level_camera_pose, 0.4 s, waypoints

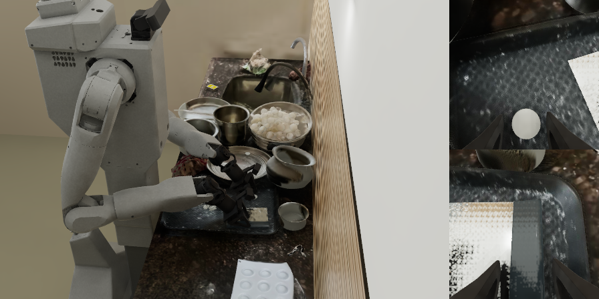R 82 1272 1400, 69 72 0, 0 0 -100, 49. L 113 1280 1564, 64 74 -20, -30 1 -95, 39. Camera 1299, 0 56 83, 100 0 0
R520818600569572500500500400049 L528820641564574480470501405039

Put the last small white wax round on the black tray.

R522809601573568501502500400040 L529806651566574484476501403040
